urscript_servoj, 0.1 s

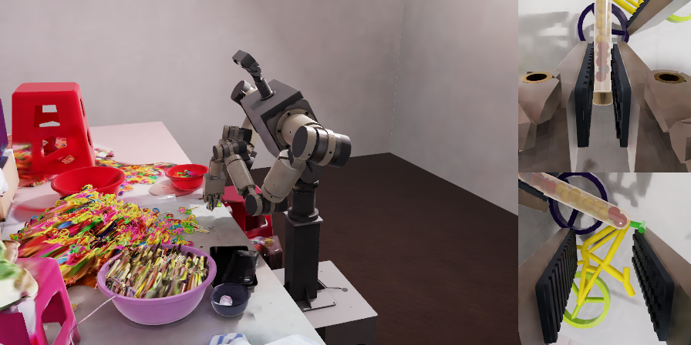R joints 154 -116 23 97 15 -120 -129, 402 -82 58, 24 13 -96, 47 -88 0, 28. L joints -136 -116 162 -95 -14 98 7, 418 -35 67, 2 -46 -89, -100 -4 0, 8. Base. Camera 784 1813 898, -28 -90 -34, -95 30 0
servoj([2.6879, -2.0165, 0.3984, 1.6857, 0.2598, -2.0881, -2.2541]) # right
rq_move(161) # right
servoj([-2.3733, -2.0318, 2.8191, -1.6660, -0.2522, 1.7146, 0.1233]) # left
rq_move(227) # left
set_base([0.000, 0.000, 0.0000])

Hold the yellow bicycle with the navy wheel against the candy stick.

servoj([2.6745, -2.0007, 0.3851, 1.6762, 0.2534, -2.0583, -2.2542]) # right
rq_move(254) # right
servoj([-2.3628, -2.0224, 2.8219, -1.6531, -0.2454, 1.6923, 0.1314]) # left
rq_move(255) # left
set_base([0.000, 0.000, -0.0001])
